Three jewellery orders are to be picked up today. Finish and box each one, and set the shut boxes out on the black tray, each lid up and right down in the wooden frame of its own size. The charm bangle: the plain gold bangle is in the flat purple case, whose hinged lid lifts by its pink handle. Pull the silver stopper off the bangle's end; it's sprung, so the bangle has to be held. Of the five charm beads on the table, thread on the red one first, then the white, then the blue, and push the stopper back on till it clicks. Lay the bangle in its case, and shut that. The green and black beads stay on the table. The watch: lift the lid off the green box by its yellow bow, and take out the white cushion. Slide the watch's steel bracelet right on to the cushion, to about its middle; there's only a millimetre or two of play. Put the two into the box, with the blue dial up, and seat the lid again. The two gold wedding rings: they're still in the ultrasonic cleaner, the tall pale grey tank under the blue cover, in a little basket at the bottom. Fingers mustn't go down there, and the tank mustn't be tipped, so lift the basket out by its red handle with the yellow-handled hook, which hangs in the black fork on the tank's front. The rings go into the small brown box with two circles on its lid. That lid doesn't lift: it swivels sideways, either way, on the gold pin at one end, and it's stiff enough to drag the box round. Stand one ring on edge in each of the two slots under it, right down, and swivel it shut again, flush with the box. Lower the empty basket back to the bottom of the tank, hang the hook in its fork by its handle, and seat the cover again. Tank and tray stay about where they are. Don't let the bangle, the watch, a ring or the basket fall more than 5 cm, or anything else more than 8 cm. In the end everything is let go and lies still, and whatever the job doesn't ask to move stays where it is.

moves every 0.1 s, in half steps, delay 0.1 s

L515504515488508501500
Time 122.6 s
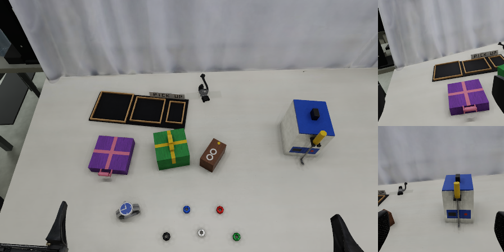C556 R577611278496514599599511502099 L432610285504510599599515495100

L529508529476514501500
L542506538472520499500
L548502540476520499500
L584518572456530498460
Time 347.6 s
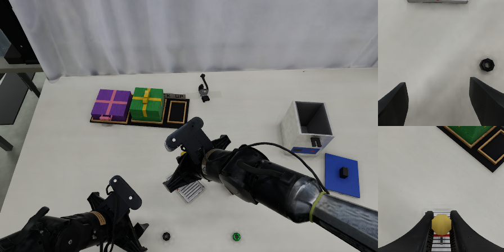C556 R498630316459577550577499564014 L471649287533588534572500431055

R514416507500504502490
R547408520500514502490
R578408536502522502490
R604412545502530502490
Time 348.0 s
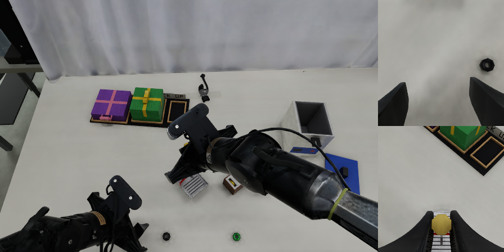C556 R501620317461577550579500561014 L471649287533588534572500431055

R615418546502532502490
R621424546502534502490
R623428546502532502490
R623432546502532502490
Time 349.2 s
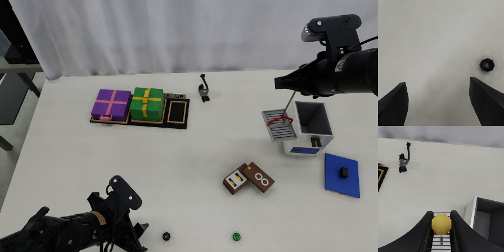C556 R560592341495576565600499510014 L471649287533588534572500431055

R625504548500528502490
R600512539500522502490
R576510532502516502490
R549500524504508502490
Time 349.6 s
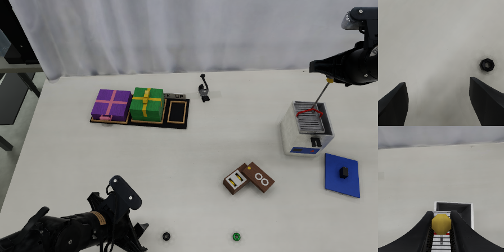C556 R580594348505578563600499493014 L471649287533588534572500431055

R533492518504506502490
R517486513
R506484508
R502486504
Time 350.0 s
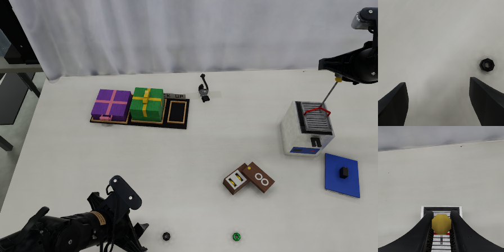C556 R585595350507578563599499489014 L471649287533588534572500431055

R502486504
R502486504
R502486504
R500488502
R500494500
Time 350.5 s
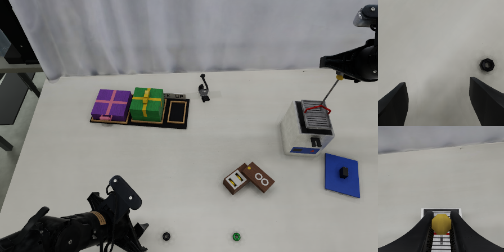C556 R586594351507577563599500489014 L471649287533588534572500431055

hold
hold
hold
R500504498
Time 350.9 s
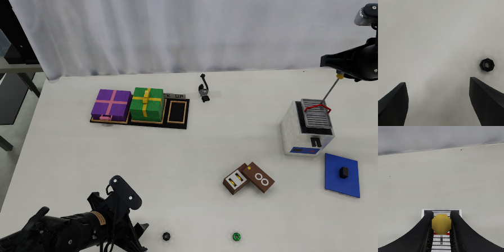C556 R586594351507577564599500489014 L471649287533588534572500431055

R498510496
R498522498
R498532498
R498536498
R498536500
R496522500
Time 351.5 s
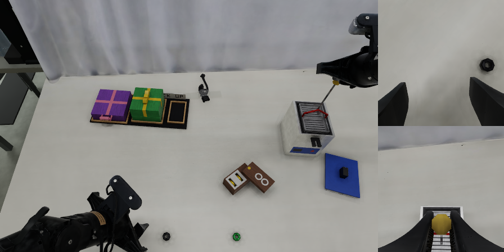C556 R586599351506578563599500490014 L471649287533588534572500431055

R496508500
hold
hold
R496500498
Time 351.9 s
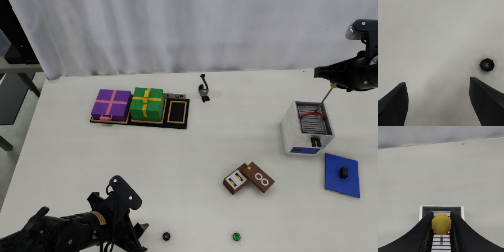C556 R586601351506577563599500490014 L471649287533588534572500431055

R496500498
hold
hold
hold
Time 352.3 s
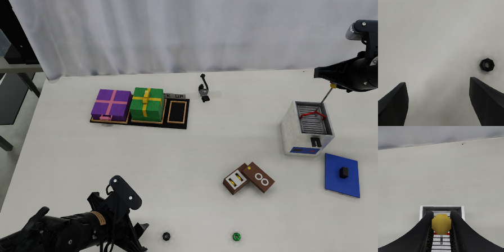C556 R586601351506577564599501489014 L471649287533588534572500431055

hold
hold
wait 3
R500522500
R500544500
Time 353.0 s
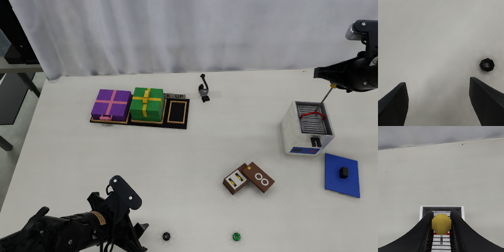C556 R586601351507577564599500489014 L471649287533588534572500431055

R500568502
R500580502
R500586504
R500590506
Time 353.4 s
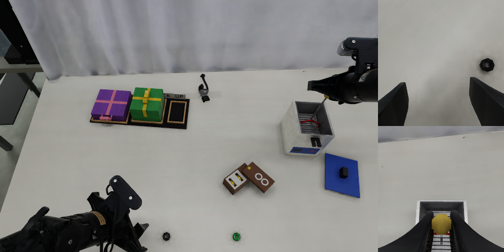C556 R586613350507576564599500489014 L471649287533588534572500431055

R500580506
R500568506
R500556506
R500552504
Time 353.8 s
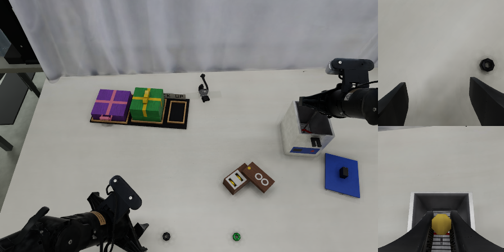C556 R586623350507576564599500489014 L471649287533588534572500431055

R500548504
R498544502
R498534500
R500526498
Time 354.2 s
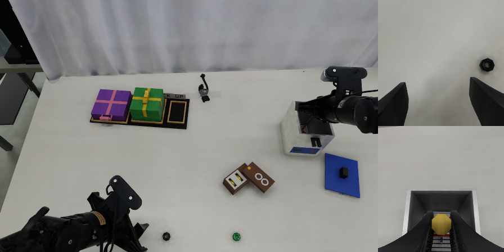C556 R586627351507575565599500489014 L471649287533588534572500431055

R500520498
R500518498
R500518498
R500518498
